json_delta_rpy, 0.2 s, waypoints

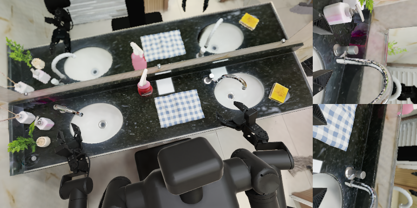R 270 -330 154, 80 21 -56, 27 -96 1, 108. L 340 530 104, 89 33 -31, 35 -94 0, 71. Camera 155 65 1029, 22 -5 -97, -21 -98 0

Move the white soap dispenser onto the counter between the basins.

{"left": {"position": {"x": 8.3, "y": 101.1, "z": -20.8}, "rotation": {"roll": -0.3, "pitch": 1.8, "yaw": 18.7}, "grip": 0.71}}
